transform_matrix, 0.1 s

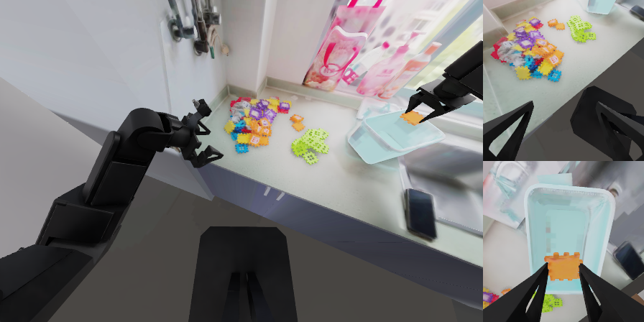R 592 -576 171, 7 -18 -98, -94 -34 0, 47. L 469 109 160, 33 -63 -71, -88 -47 0, 99. Base. Camera 218 23 486, 51 0 -86, 1 -100 1
right matrix: 0.334 -0.940 0.066 0.592 -0.923 -0.340 -0.179 -0.576 0.191 -0.001 -0.982 0.171; gripper: 0.047
left matrix: 0.335 -0.881 0.334 0.469 -0.621 -0.473 -0.625 0.109 0.709 0.002 -0.705 0.160; gripper: 0.099
base: 0.000 0.000 0.000

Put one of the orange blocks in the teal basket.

right matrix: 0.281 -0.956 0.081 0.600 -0.938 -0.291 -0.189 -0.577 0.204 -0.022 -0.979 0.146; gripper: 0.042
left matrix: 0.336 -0.881 0.334 0.469 -0.620 -0.474 -0.625 0.109 0.709 0.003 -0.705 0.159
